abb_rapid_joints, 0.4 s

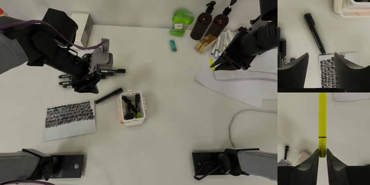R joints 2 86 81 -65 -3 42, 307 -266 198, 35 7 -93, -59 -76 -28, 13. L joints -19 90 72 -60 33 59, 267 146 139, -1 -57 -82, -99 -12 9, 46. Camera 53 0 564, 39 -1 -92, -2 -100 1
T_ROB_R: MoveAbsJ [1.7,85.5,81.5,-65.4,-3.2,42.0], vmax, fine, tool0;
T_ROB_R: g_MoveTo 13.5;
T_ROB_L: MoveAbsJ [-19.0,90.4,72.3,-59.6,32.8,58.9], vmax, fine, tool0;
T_ROB_L: g_MoveTo 46.3;

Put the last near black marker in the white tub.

T_ROB_R: MoveAbsJ [7.6,87.5,88.7,-76.1,-8.6,58.5], vmax, fine, tool0;
T_ROB_R: g_MoveTo 0.0;
T_ROB_L: MoveAbsJ [-20.6,95.7,78.9,-64.1,22.4,60.9], vmax, fine, tool0;
